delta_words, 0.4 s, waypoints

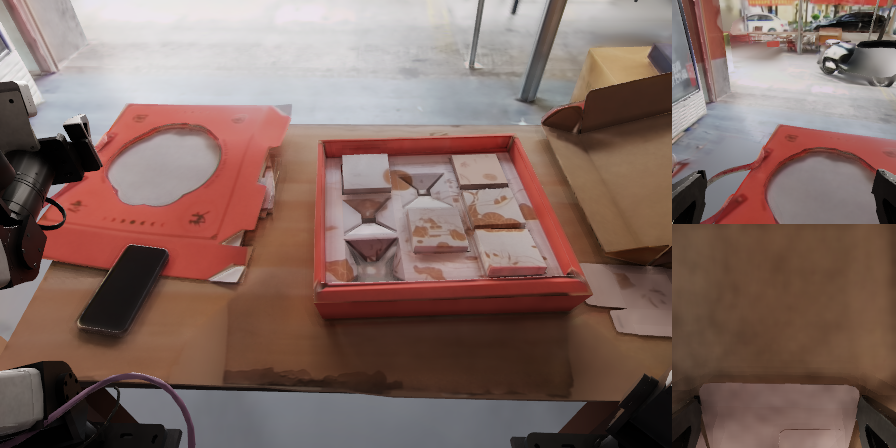R 534 566 349, -1 100 0, -7 0 -100, 80. L -401 341 512, -18 2 98, 98 -1 18, 86. Camera 579, -2 73 69, 100 3 0

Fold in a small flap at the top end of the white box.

R left 4 up 71 near 26 tipnear 1 close 5 L right 0 tipaway 0 open 1
